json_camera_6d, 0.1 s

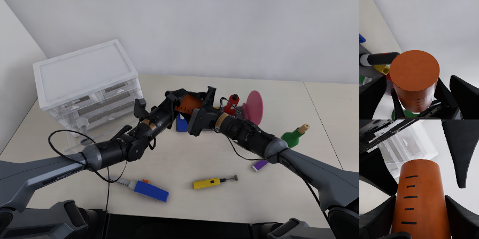R 25 -53 583, -69 -44 57, 28 -89 -35, 67. L -4 -53 569, 57 -55 61, 26 -58 -77, 93. Camera 709, 1 -53 -85
{"right": {"position": [0.025, -0.053, 0.583], "rotation": [-0.666, 0.079, -0.741, 0.282, -0.894, -0.348], "gripper": 0.067}, "left": {"position": [-0.004, -0.053, 0.569], "rotation": [-0.781, -0.595, 0.189, 0.256, -0.581, -0.772], "gripper": 0.093}}

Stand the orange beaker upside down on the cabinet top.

{"right": {"position": [0.026, -0.053, 0.583], "rotation": [-0.667, 0.080, -0.741, 0.280, -0.894, -0.349], "gripper": 0.026}, "left": {"position": [-0.002, -0.059, 0.573], "rotation": [-0.780, -0.597, 0.185, 0.258, -0.577, -0.775], "gripper": 0.094}}
